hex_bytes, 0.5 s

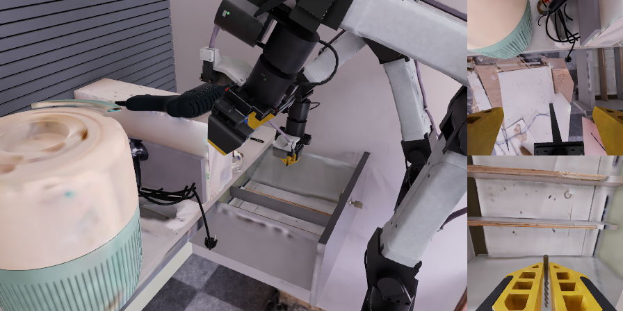R 163 602 988, -12 99 -8, -90 -8 43, 4. L 8 277 537, -40 89 23, 51 0 86, 94. Camera 591, 0 51 86, 100 0 0

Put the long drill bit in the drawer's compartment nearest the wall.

7537ADAD17D481885AFFF800800800800800800000
